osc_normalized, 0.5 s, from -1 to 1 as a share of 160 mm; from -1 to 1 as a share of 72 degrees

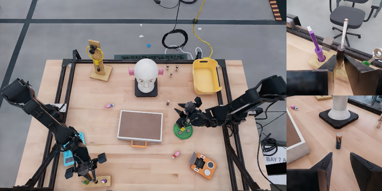R 56 -187 54, 56 65 -51, 76 -65 1, 30. L -295 219 83, -73 -33 -60, -42 91 0, 13. Camera -308 -17 1031, 40 2 -91, 1 -100 -1

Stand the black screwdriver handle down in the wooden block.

[0.000, 0.000, 0.000, 0.000, 0.000, 0.000, 0.26, 0.003, -0.001, -0.049, 0.001, -0.007, 0.001, 1.00]
